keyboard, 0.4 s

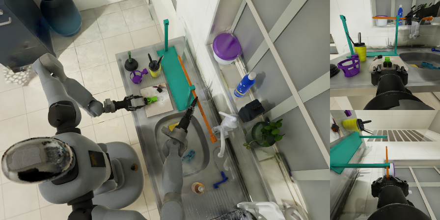R 159 1133 400, 44 0 90, 0 -100 0, 12. L -145 1405 480, 94 24 24, 25 0 -97, 60. Camera 1444, 0 96 29, 100 0 0

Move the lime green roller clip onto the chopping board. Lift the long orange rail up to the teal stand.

R> a2 r1 w1 x12
